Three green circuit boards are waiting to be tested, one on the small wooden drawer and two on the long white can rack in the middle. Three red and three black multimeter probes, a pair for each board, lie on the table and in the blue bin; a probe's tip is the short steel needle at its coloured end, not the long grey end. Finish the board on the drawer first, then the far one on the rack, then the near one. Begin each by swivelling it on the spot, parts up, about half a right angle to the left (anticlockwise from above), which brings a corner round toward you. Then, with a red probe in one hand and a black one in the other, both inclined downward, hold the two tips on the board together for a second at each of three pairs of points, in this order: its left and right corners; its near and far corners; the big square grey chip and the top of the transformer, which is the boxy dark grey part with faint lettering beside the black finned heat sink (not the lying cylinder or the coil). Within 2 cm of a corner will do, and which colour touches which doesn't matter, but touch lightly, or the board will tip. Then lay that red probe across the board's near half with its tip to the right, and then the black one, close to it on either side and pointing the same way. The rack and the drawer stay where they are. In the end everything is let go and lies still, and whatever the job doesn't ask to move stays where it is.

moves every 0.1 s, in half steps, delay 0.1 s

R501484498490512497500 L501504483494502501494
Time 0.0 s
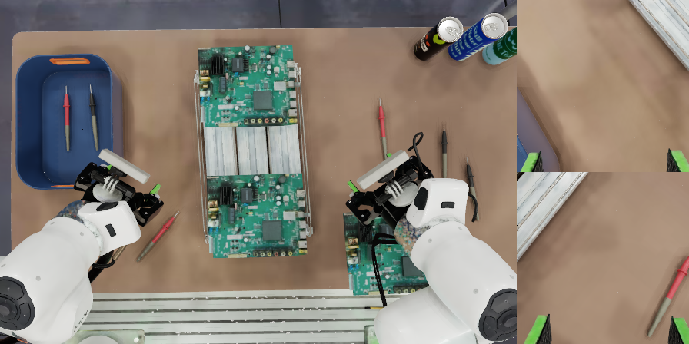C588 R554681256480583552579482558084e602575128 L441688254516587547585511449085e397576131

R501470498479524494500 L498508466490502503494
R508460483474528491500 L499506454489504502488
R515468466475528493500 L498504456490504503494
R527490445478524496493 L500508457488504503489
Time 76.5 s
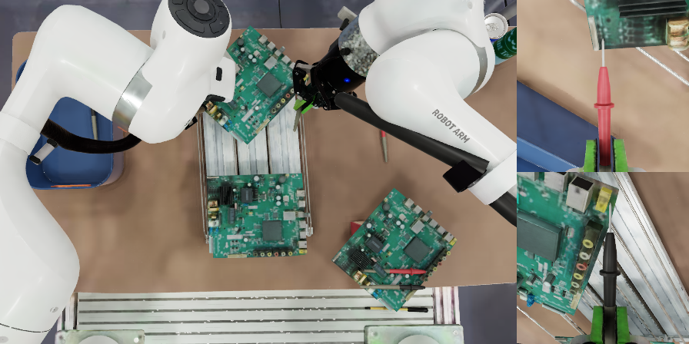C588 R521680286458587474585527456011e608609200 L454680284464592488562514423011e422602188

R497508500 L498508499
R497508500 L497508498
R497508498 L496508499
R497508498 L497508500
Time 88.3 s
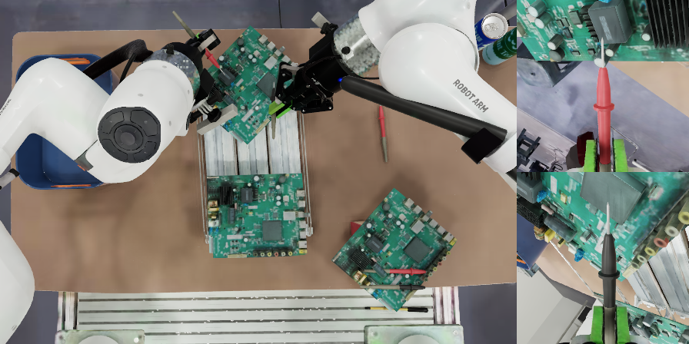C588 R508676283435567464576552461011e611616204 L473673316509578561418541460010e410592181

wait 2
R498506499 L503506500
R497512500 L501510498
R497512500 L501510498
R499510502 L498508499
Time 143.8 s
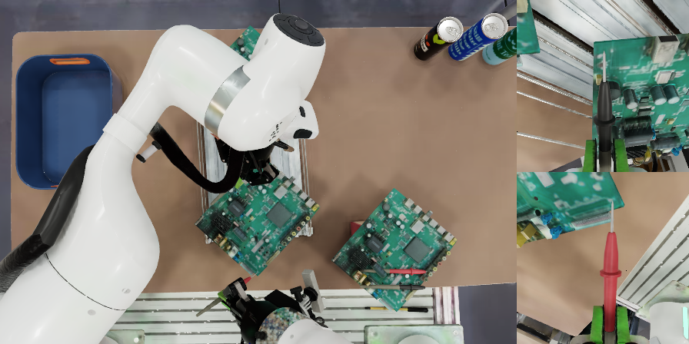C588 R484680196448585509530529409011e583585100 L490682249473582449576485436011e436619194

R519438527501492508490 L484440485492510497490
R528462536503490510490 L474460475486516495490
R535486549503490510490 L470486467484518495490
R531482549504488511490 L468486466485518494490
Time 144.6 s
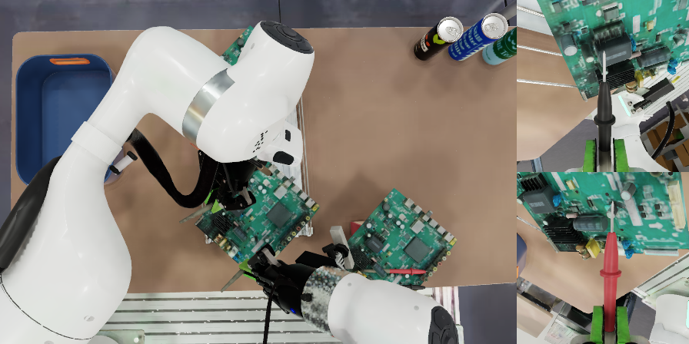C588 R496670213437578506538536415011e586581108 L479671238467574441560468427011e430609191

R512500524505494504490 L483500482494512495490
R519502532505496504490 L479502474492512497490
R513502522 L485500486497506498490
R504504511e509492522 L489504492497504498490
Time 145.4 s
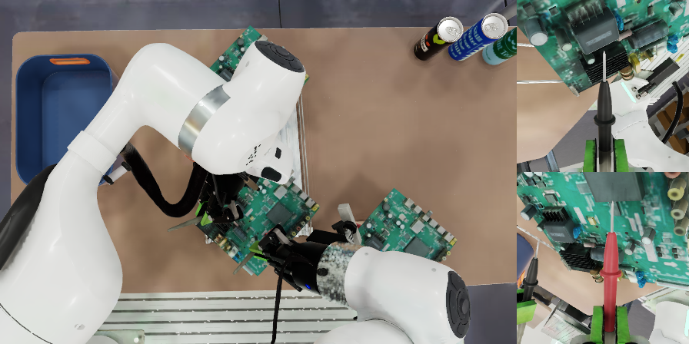C588 R499674219436576505541540418011e587578117 L475673232463570439552461424011e427605189

R502506507 L492504494497504498490
R503506510 L492504494498504499490
R501502506 L495502496
hold
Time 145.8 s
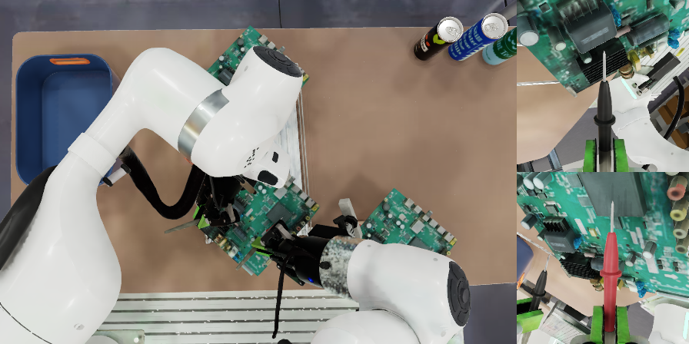C588 R500676220435576505541540418011e587578119 L474674231462569438550459424011e426604188

R497496500 L498498503
R498496499 L498498503
hold
hold
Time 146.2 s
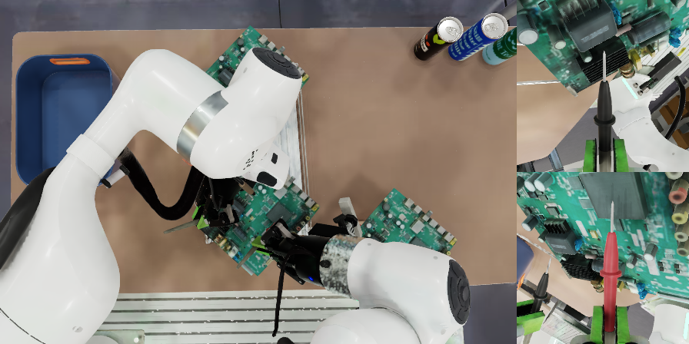C588 R500675220435576505541540418011e587578120 L474674231462569439550459423011e426604188

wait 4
R502506501 L503506500
R502512501 L504512501
R500516503 L506516499
R498514503 L503514500
R498512503 L500510500
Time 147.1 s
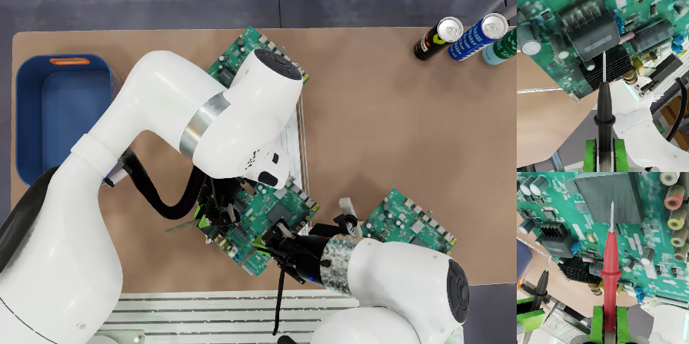C588 R500677220435576505541540418011e587577120 L474676231462569439549459423011e426605188

R497508500 L498506499
R496508502 L500508497
R494508501 L498506496
R493510502 L498506496
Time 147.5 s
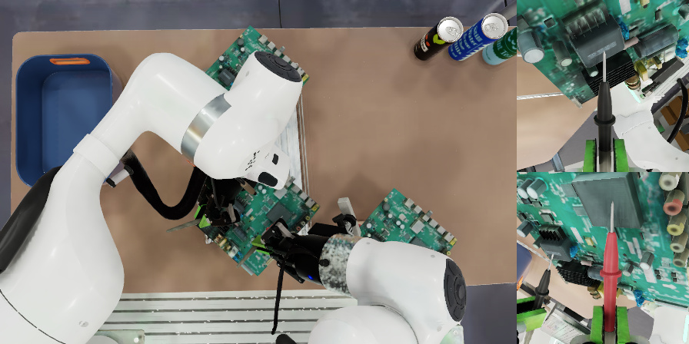C588 R500678220435576505541541418011e587577121 L474677231462569439549459423011e426604188

R496508502 L498502496
R496506502
R499504502
R499504502
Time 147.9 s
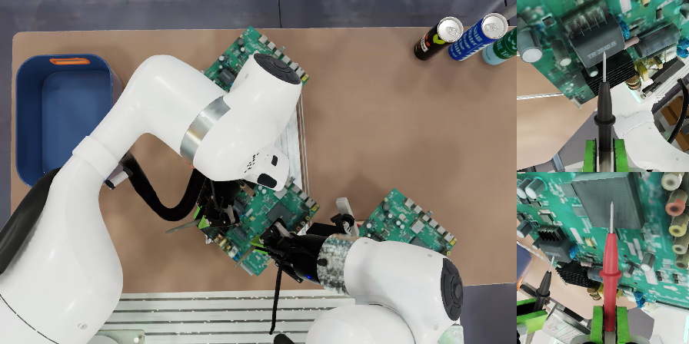C588 R499678220435576505541541418011e587577122 L474677231462570439549459423011e426604188

R499504502
R499504502
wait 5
R500502500 L500502500
hold
L500502500
hold
R500502500 L501502498
hold
hold
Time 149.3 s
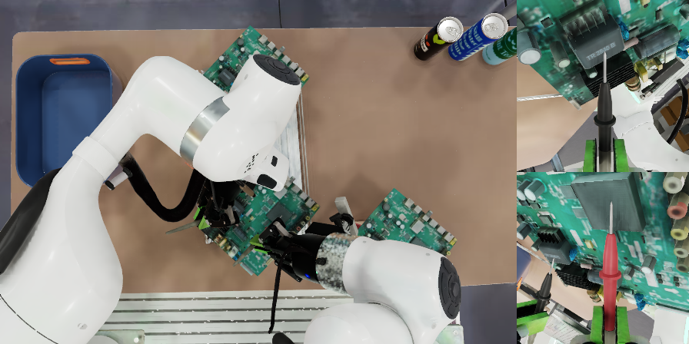C588 R499679221435576505541540418011e587577123 L474678230462570439549459423011e426604188

hold
hold
R499486502499508492490 L488474506503502500490
R499472502498518483490 L473448512507504498490
R497476500496524472490 L447450520512506494490
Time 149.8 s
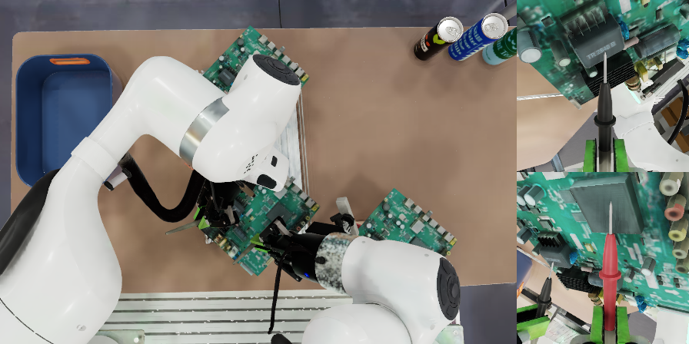C588 R500678222439579508538537415011e586578121 L472674231462571441548461422011e424601186

R496488499495526471490 L433474522513508492490
R499504504493528470490 L429504521516510492490
R500500510492526471490 L436504522516512492490
R499500504490526470490 L436494522521514489490
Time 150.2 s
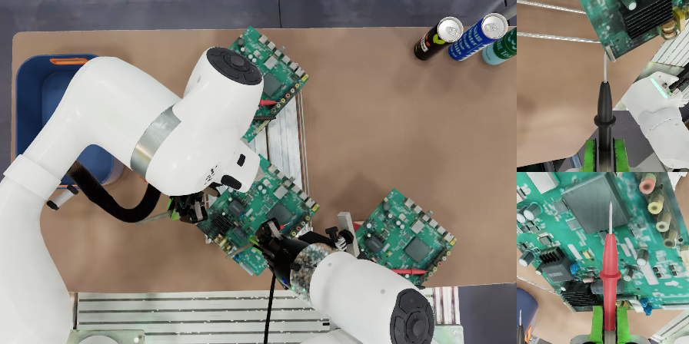C588 R499678222459590513527526407011e581580117 L459672237464580452541467415011e417592177

R498500503489526469490 L434494520524516485490
R498500506489524469490 L444504518526518482490
R498498506486524469490 L457508510526520482490
R499498504485524471490 L468508509525522481490
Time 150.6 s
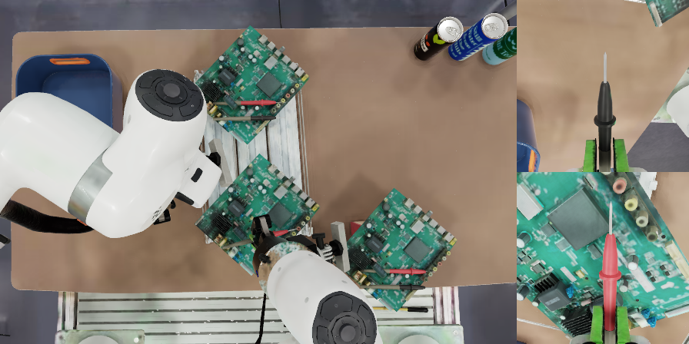C588 R499679222481598510514513402011e573582119 L449672241470591471527479406011e410583162

R498500503485522471490 L470508507523522480490
R496514505487518475490e473504555 L471508508521520479490
R496526505489514479490e474508548 L476506505519518479490
R498524503492510487490 L486504502511514486490
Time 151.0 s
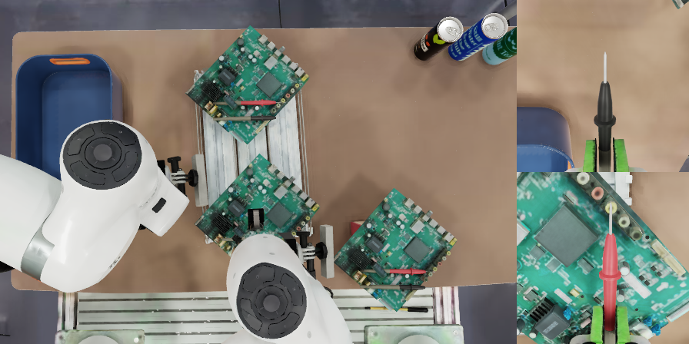C588 R499682223499600501502501400011e567583126 L444673243481598490510492401011e406578147

R499518502498504493490 L489502502507510490490
R498514499 L492502504506508492490
R500518500 L490500503506508492490
R500516503 L490498500505508494490
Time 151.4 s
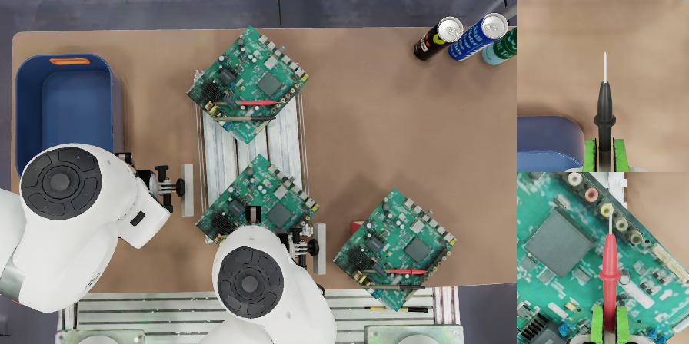C588 R499686223502600500501500400011e565584129 L442674244487599496504497400011e404577141

R500514500 L494498501504506495490
R500516500 L494500501503506492490
R502516501 L492500501503506492490
R500510503 L494498498502504497490
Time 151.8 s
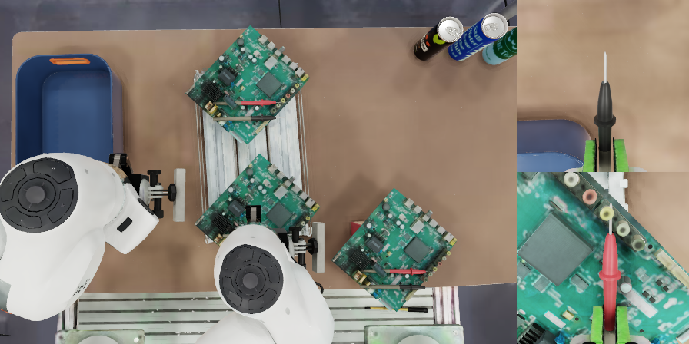C588 R499689223502600500501500400011e564585130 L441675245492600499500499400011e403577138

hold
L503496500
L499496502
L499496502
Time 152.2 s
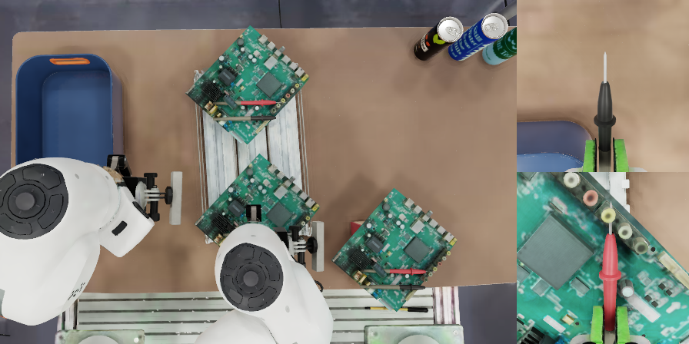C588 R499689223502600500501500400011e564585130 L441674245492600500500500400011e403577137

hold
hold
hold
hold
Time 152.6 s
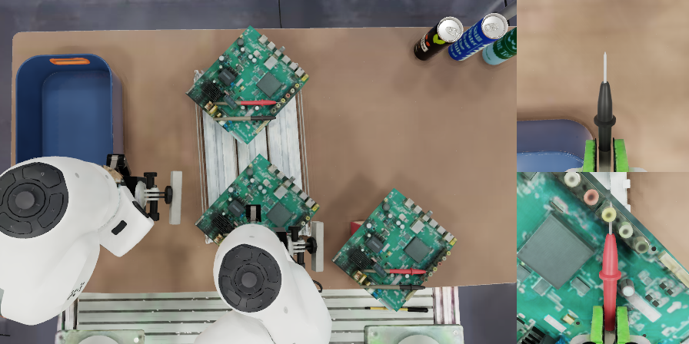C588 R499689223502600500500500400011e563585129 L441674245492600500499500400011e403577137

R501500498500502500514
R500500500500502500509
R500500500500500500509
hold
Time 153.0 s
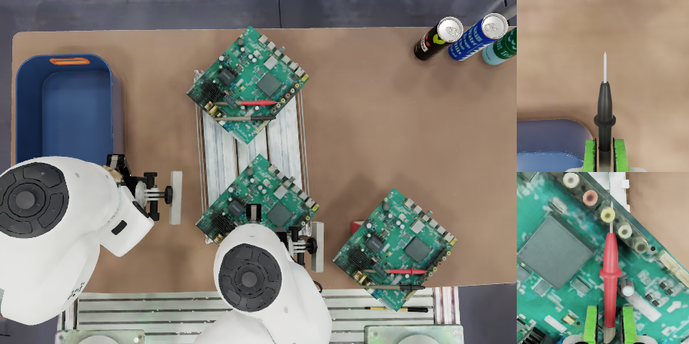C588 R499689223502600500500500400019e563585129 L441674245491600500499500400011e403577137

hold
hold
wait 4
R503470500 L517502491
R504440501 L533504483
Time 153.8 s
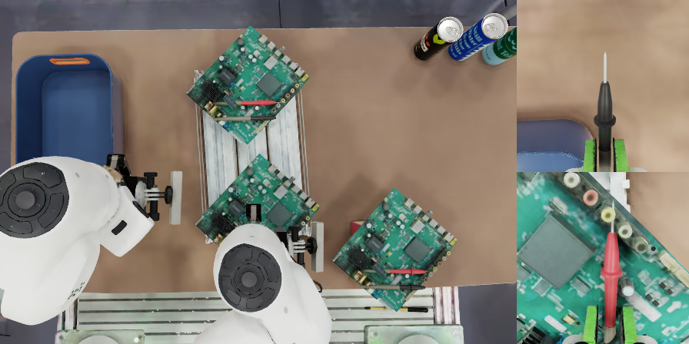C588 R499688223502600500500500400019e564585129 L441674244491600500499500400011e403577137

R506422499 L544504478
R526440502498496499505 L549504475
R547458508501492496505 L553504473
R562474512501490496510 L563506467
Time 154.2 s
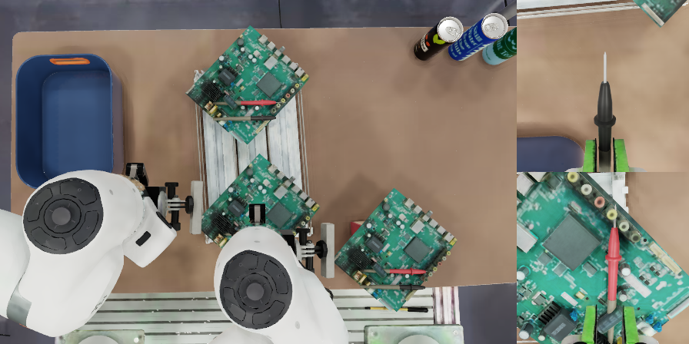C588 R504675224503600500502500400025e569583127 L451675239491600500499500400011e404577136

R564482511500490497507 L560506468
R570488513498490496512 L557506471
R569486515501490496507 L559506472
R568486514502490494511 L562506472
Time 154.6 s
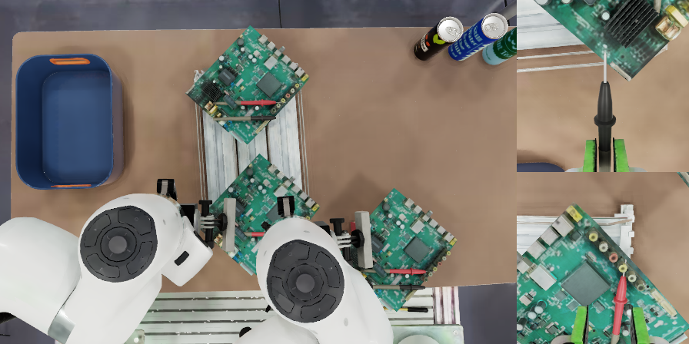C588 R517671227506600500510500400039e572581124 L464676233491600500499500400011e406577136

R569488512502490494506 L562506472
R569488512499492494512 L559504472
R569486515501490496507 L559504472
R569486515501490496511 L560504470
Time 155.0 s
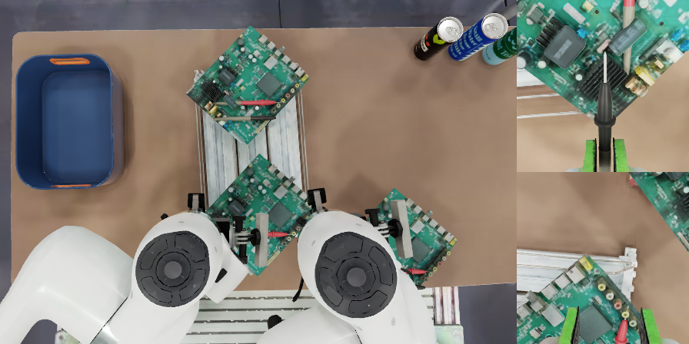C588 R531668231509600501516500401052e573582121 L476677227491600500499500400011e408577138

R569488512501490496506 L560506470
R567488511501490496511 L559506472
R568488514501490496507 L556506472
R569488512502490494512 L559504472
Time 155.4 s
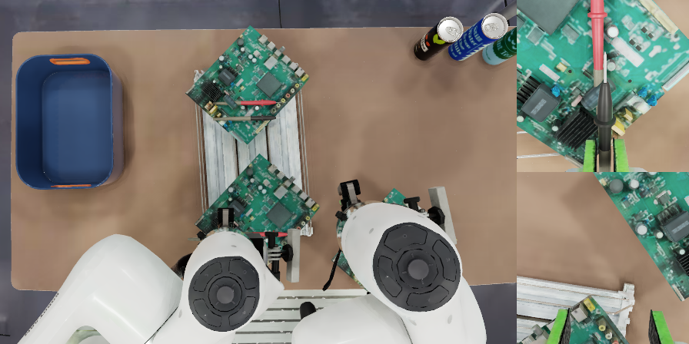C588 R545665233512599503523500403065e574582118 L488678221492600500499500400011e410578141

R569488512501490496507 L559504472
R563490513501492496511 L550514477
R553492510501492496506 L536522482
R541494509501494496500 L527524488
